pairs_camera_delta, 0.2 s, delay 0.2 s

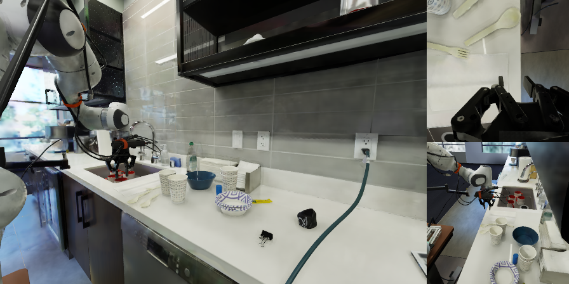R -449 163 800, 0 100 9, -66 7 -75, 38. Camera 347, 0 -99 -10

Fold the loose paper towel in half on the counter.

position x=-28 y=+33 z=+44 rotation rx=+0.1 ry=-2.2 rz=-0.2 grip=-1
